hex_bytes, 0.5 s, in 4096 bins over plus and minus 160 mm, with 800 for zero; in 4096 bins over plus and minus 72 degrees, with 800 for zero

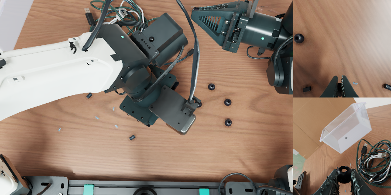R 89 497 324, -93 5 36, 32 58 75, 14. L 25 615 177, 34 93 -13, -57 10 -82, 6. Camera 685, -1 95 32, 100 1 0

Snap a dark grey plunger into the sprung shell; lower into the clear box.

800800800800800800EB877467854F897A7C476FFF
